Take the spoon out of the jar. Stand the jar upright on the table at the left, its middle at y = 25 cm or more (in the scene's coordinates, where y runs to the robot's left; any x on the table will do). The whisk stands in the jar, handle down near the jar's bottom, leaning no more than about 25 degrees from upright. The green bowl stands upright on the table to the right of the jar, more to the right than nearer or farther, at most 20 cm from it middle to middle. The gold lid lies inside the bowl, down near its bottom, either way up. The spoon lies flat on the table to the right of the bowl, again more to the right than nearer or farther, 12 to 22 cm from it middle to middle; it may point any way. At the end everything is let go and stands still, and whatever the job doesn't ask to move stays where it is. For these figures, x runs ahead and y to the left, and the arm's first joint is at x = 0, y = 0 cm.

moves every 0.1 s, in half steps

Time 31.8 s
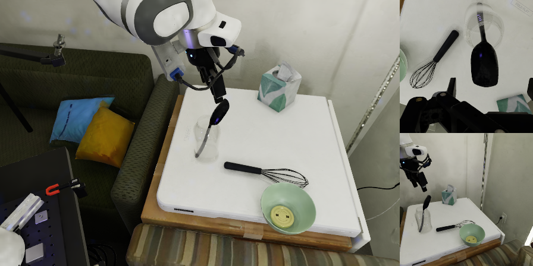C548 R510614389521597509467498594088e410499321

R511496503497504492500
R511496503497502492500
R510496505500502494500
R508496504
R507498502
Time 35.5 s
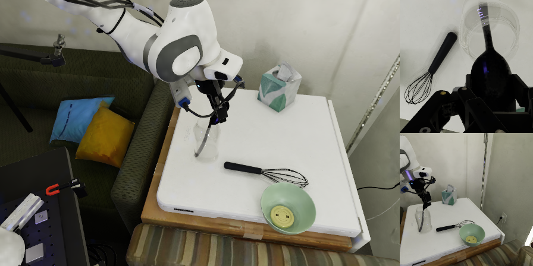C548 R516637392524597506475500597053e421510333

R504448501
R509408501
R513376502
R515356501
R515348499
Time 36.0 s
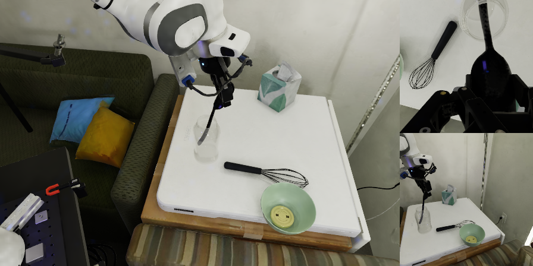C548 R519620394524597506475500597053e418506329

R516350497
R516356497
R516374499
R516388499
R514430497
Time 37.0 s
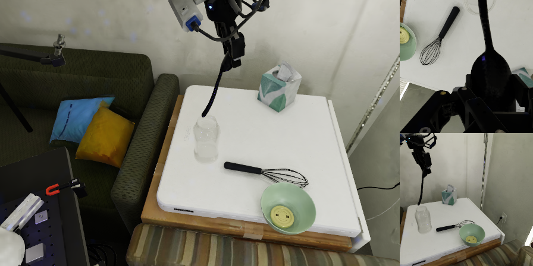C548 R522591394524597506475500597053e411500323

R504502501
R504500501
R505500503
R505498503
R504498501
hold
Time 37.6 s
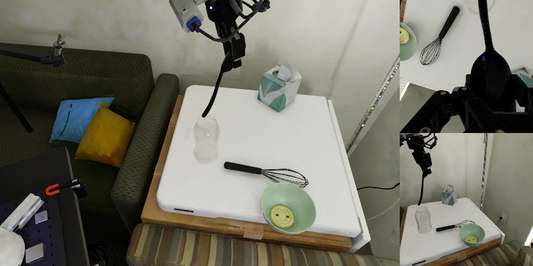C548 R522592394524597506475500597053e412500323

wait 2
R493508492493492498490
R484516482487482498490
R472526472478470499490
R460534463472462499490
R451538460468456500490
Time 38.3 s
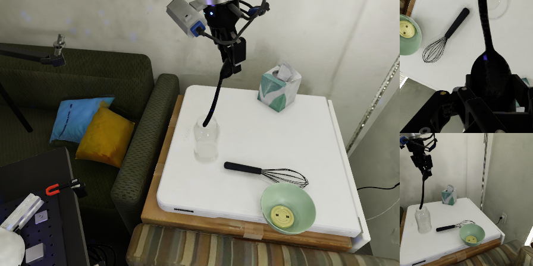C548 R521595391524597501462509592053e412501323

R446538457468454500490
R441538454468454500490
R440536453468454500490
R440534453468454500490
R441534454468452500490
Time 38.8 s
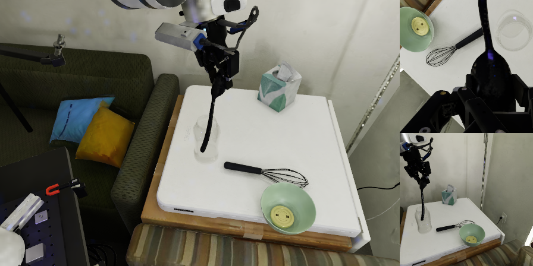C548 R514605385525596488438525575053e410500323

R444534458468452500490
R444536460470452499490
R447538461470452499490
R449540462472452499490
R453542465472450499490
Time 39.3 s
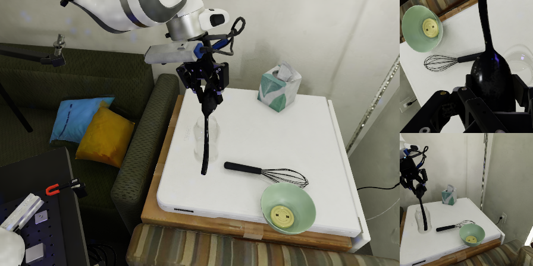C548 R508614379529593476420537548053e409500323

R454544469474450498490
R454544471474450498490
R457546472474450498490
R458548476473450501490
R461550477473450501490
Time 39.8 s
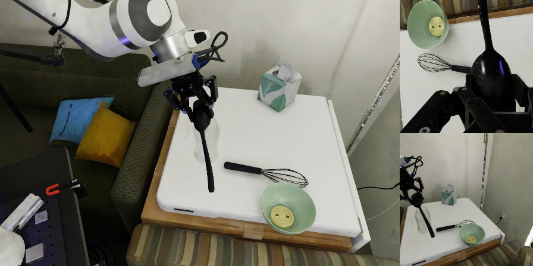C548 R503623373536588468411543516053e409500324

R464554480473450501490
R467558484475450500490
R468560485475450500490
R470562487473450501490
R470562487473450503490
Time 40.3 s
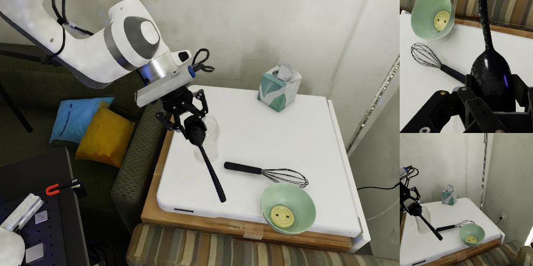C548 R499633369546581464411542481053e410502327

R471562489473450503490
R473564490473450503490
R476564491473450503490
R476564491473452503490
R478566492473452503490
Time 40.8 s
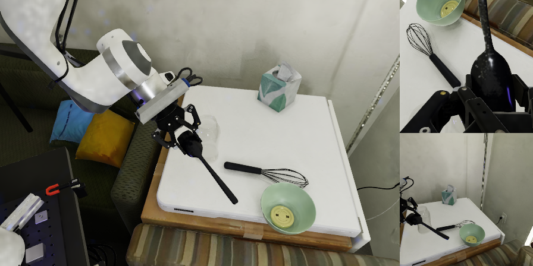C548 R496645367557574464421535449053e413505333

R478566492473452503490
R479566494474452504490
R480568496474452504490
R480568496474452504490
R480568498472452505490
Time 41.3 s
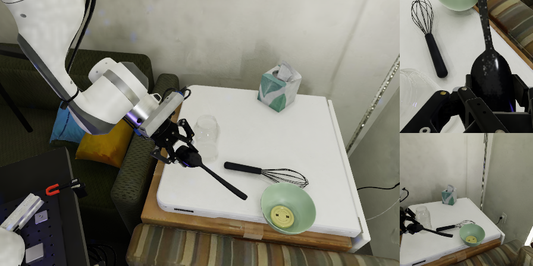C548 R495657365566568468440522423053e417512340

R482568497472452505490
R485568501472452503490
R490566501472452503490
R493564504473456503490
R495558504477462501490
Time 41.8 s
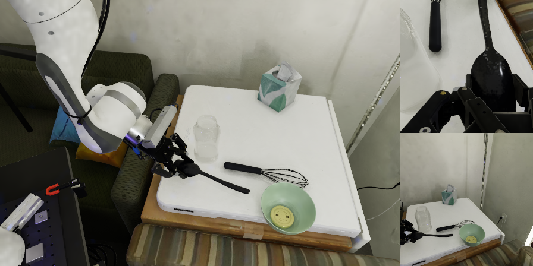C548 R493670365572565476463506407053e420519347

R497548505481468500490
R497540505487478500490
R497532505494486500490
R497524503498492501490
R497520503500494500490
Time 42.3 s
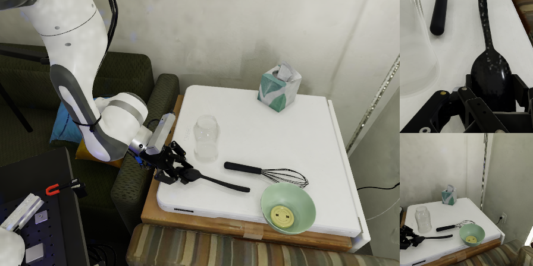C548 R493677365574563478473499404053e422525352

R494518502
R492518503
R492520501
R492514501
R492508501
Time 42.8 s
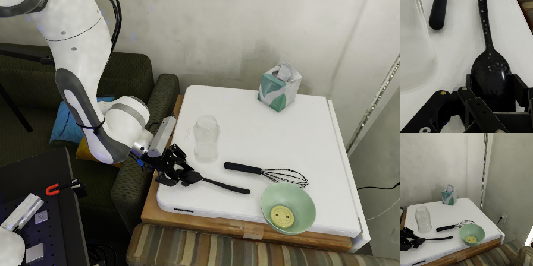C548 R494680365574563478473498404053e423528354

R491504503
R491500503
R490498501504498499521
R491498499502498499521
R492498496500500500521
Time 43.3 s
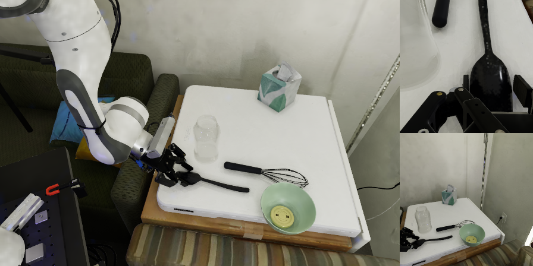C548 R493681366575563480475500403063e423528354

R494498494500500500515
R496496495500500500506
R499496496
R501494497
R502494499
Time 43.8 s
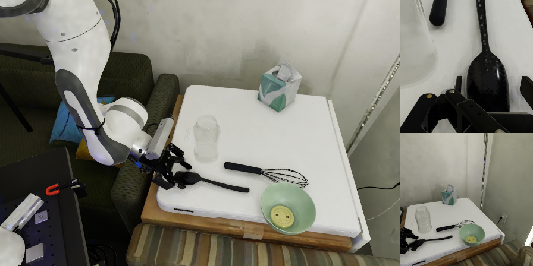C548 R493681365575563480475500403074e423528354

R500494500
R501496502
R499496503
hold
hold
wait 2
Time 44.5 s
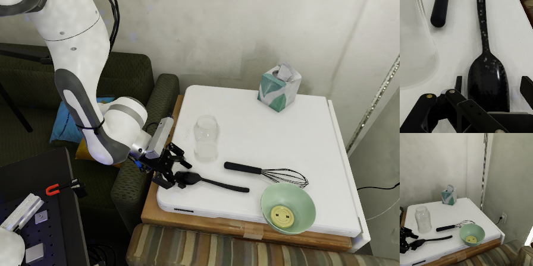C548 R493680365575563481475500403074e422527353

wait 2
R492464503501502502500
R484426503502504506500
R482384504508512516514
R482356502514518529514
R484338503519522538512
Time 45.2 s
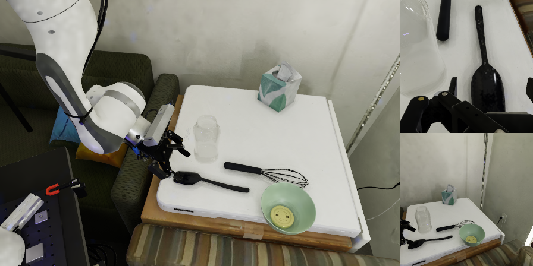C548 R491666367570568479469503405087e418517345

R490332501523524543500
R492334503523524545500
R494340508525524544500
R497346518525522542500
R501352529527520542500
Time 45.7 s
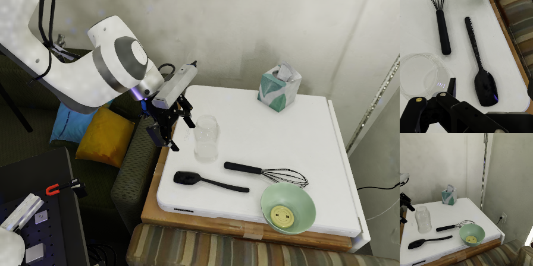C548 R492636369546586480451506413088e408499323

R511360540526518540500
R522364547524518540500
R544384570524518540500
R564404590522520541500
R568464591521516537500
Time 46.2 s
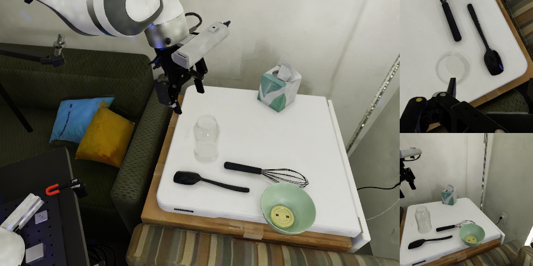C548 R497611377522597489436506423088e402495315

R565516586517514532500
R558554573513510527500
R549566564510508524500
R541552552508504518500
R531540542508502516500
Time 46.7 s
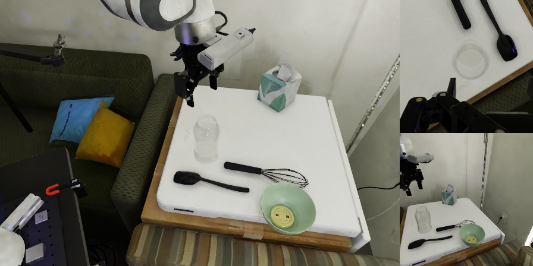C548 R504616385509599494430502429088e411500323

R522532535509502514500
R516528530509502514500
R515526527509502514500
R515526525508500512500
R515526525510500511500
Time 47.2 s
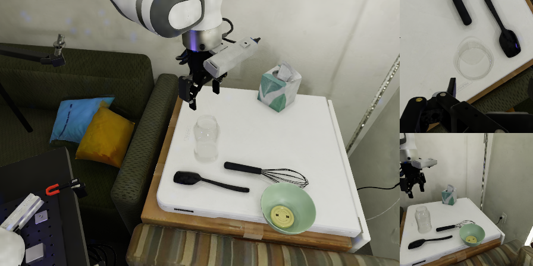C548 R505620387505600496428500431088e415503325

R513526525510500511500
R513522525509500509500
R515516527509500508500
R515512527508498506500
R515510527508498506500
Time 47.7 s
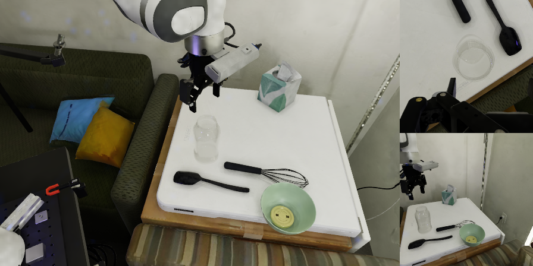C548 R505623387503600496427500431088e417504326

R515508525508498506500
R514508523508498506500
R513508519506498504500
R510508511
R504504507
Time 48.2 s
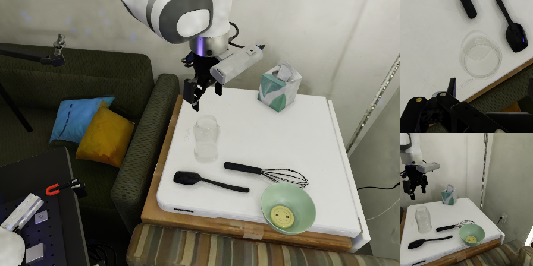C548 R507624389501600500428501431088e419505327

hold
R496498499
R495496497
R495496497
R497496497
R497496497
R497496497
R497496497
R497496497
R497496497
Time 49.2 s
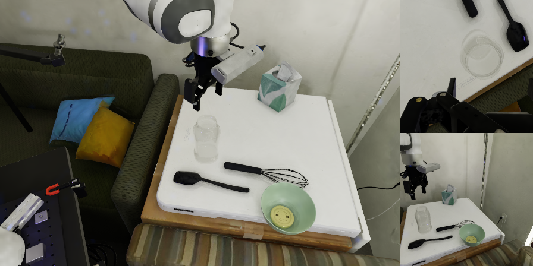C548 R507624390500600500428500431088e419506327

R497496497
R497498497
hold
R497502497
R497502497
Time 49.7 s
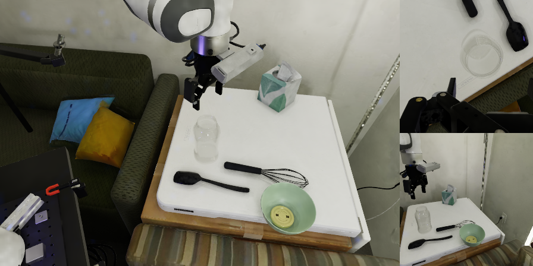C548 R507623390500600500428500431088e419506327

hold
hold
hold
hold
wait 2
R504532501500504500500
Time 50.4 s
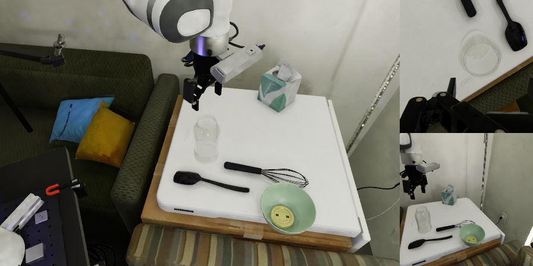C548 R506624389500600500428500431088e419506327

R506562498500508500500
R508562499500508500500
R514580504499510498500
R517592507501512497500
R518590509501512497500
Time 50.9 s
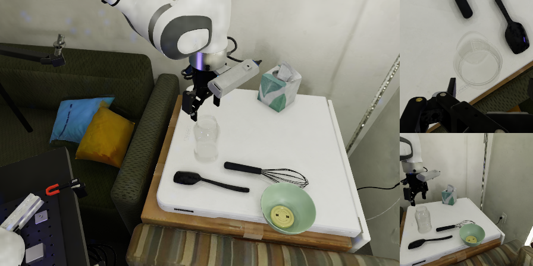C548 R505634388499600499426499433088e422508329

R517592507501510497500
R516584509501508497500
R516568509503506497500
R514546510504504499500
R514526510
